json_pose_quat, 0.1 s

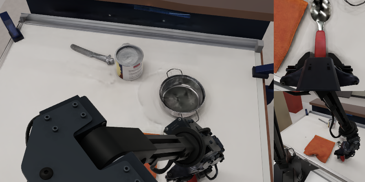R 197 -171 13, 7 2 -100, 47 -88 1, 37. Camera -21 -105 596, 56 9 -83, 15 -99 0
{"arm": {"position": [0.197, -0.171, 0.013], "rotation": [0.002, -0.969, -0.243, -0.039], "gripper": 0.037}}

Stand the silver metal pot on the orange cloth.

{"arm": {"position": [0.204, -0.174, 0.047], "rotation": [-0.012, -0.968, -0.245, -0.046], "gripper": 0.038}}
